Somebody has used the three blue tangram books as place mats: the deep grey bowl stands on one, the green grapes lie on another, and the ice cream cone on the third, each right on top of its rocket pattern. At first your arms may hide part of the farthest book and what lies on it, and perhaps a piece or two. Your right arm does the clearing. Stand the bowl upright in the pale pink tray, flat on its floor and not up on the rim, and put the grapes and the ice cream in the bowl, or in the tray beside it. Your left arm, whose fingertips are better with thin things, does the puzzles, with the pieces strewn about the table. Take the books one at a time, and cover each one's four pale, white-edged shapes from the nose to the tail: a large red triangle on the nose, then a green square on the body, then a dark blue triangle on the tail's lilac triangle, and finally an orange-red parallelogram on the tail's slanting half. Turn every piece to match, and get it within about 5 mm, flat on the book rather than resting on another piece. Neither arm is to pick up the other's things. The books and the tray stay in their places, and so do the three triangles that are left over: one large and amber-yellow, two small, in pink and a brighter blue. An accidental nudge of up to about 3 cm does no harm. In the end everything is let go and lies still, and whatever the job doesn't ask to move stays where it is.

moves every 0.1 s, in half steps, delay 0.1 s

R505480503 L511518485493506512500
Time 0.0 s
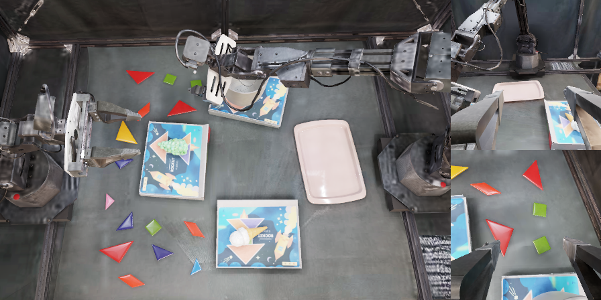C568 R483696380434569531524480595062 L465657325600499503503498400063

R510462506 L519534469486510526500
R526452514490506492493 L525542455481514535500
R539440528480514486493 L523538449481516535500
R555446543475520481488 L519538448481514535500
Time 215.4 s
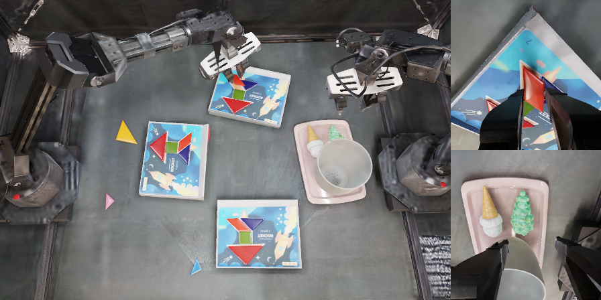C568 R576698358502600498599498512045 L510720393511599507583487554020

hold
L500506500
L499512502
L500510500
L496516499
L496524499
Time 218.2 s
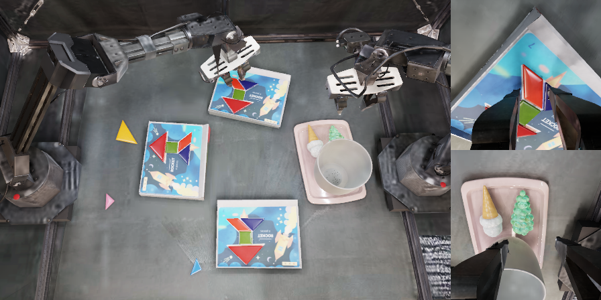C568 R576698358502600498599498512045 L510723393511599507583487554027

hold
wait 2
L502494501
L502490501
L505468503
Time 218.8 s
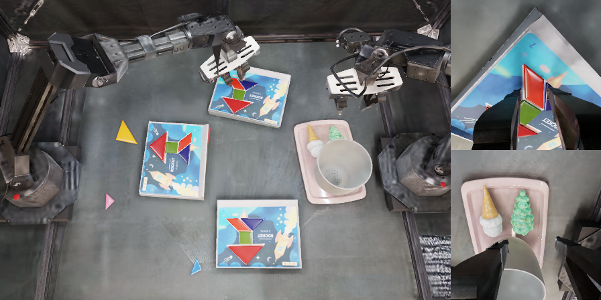C568 R576698358502600498599498512045 L510723393510599506583488554027

L507448503
L493416497499500502524
L479390490495500505524
L457378475495500505526
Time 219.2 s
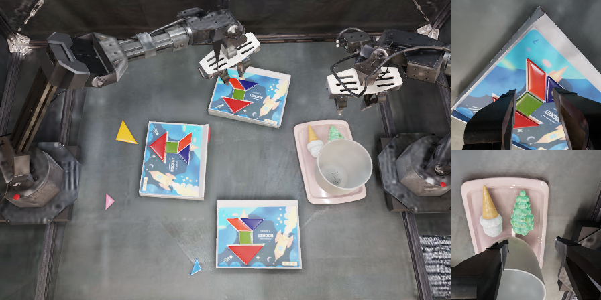C568 R576698358502600498599498512045 L508718392506600504584492554042

L440384463495500505514
L436408462496502507507
L440430465494502510500
L464458478495500505500
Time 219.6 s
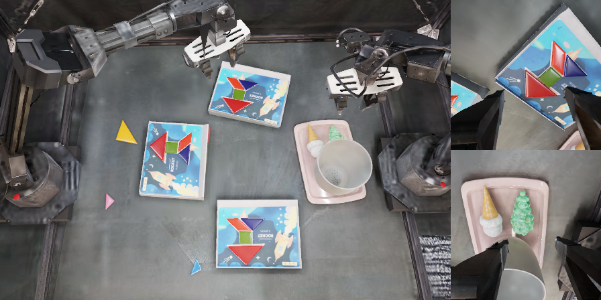C568 R576698358502600498599498512045 L499701386501600501584499554061

L484474491
L495484497
L498486499
L498486499
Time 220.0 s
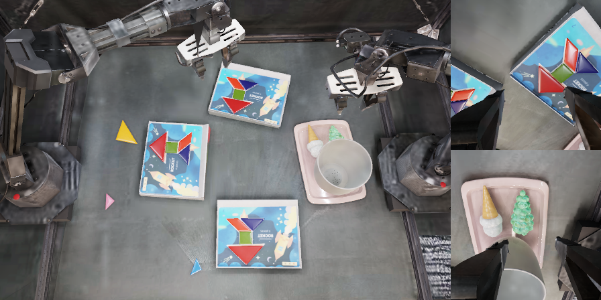C568 R576698358502600498599498512045 L496699384498600499584502554061

L500486500
L500490500
L500494502
L500496502
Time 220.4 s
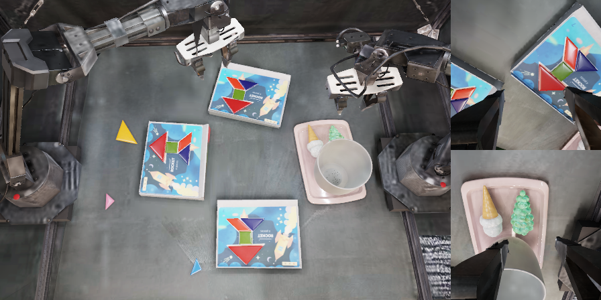C568 R576698358502600498599498512045 L496697384499600499584501554061

L499496502
L499498502
hold
hold
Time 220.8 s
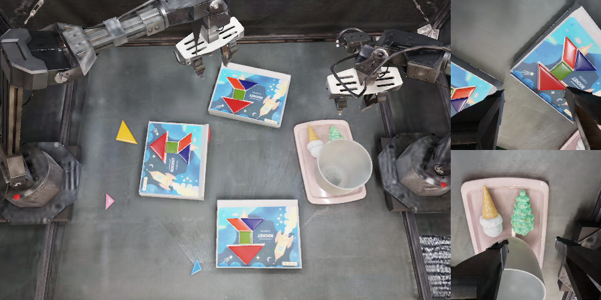C568 R576698358502600498599498512045 L496697384499600499584501554061

hold
hold
hold
hold
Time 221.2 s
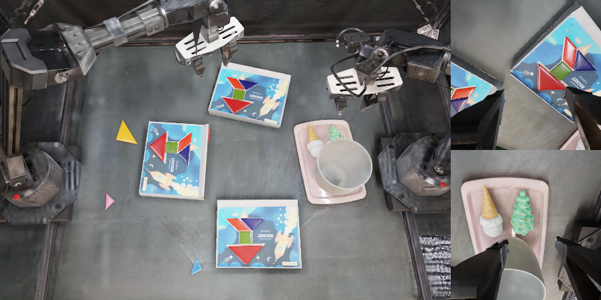C568 R576698358502600498599498512045 L495697384499600499584501554061

hold
hold
hold
hold
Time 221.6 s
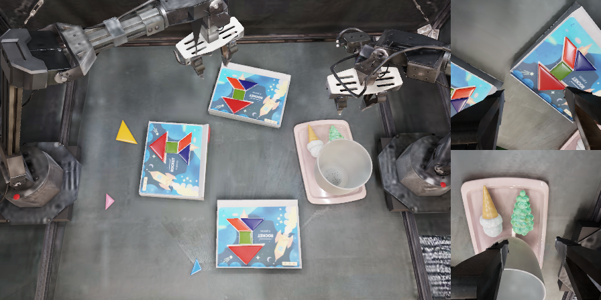C568 R576698358502600498599498512045 L495697384499600499584501554061

hold
hold
hold
hold
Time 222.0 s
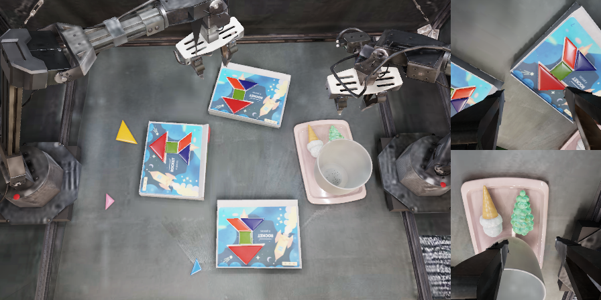C568 R576698358502600498599498512045 L495697384499600499584501554061

done
